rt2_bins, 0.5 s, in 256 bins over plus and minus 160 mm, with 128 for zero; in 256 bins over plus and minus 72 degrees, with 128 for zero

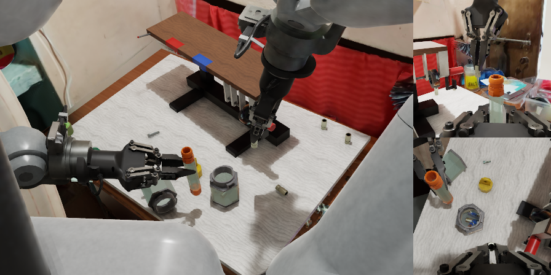R 431 -154 178, 8 28 -96, 96 -27 0, 11. L 381 -40 152, 15 -97 -21, -99 -15 1, 20. Camera -123 -199 736, 69 16 -70, 12 -99 -12

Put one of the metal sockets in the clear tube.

0 91 198 158 126 130 150 255 128 128 128 128 128 128 235
